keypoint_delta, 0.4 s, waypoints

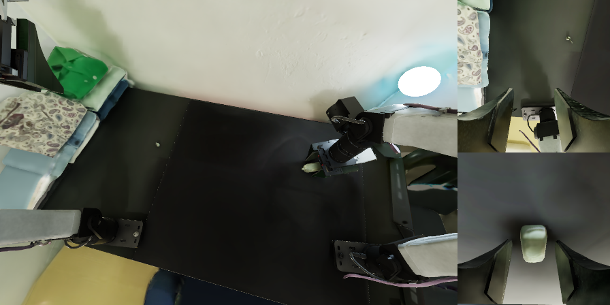R 258 558 176, -1 100 -4, 16 -3 -99, 52. L -385 271 266, 6 91 42, 99 -1 -12, 49. Camera 571, -3 92 38, 100 3 0

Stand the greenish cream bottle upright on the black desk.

R494486497514497514512501504 L500550503541486482558500512
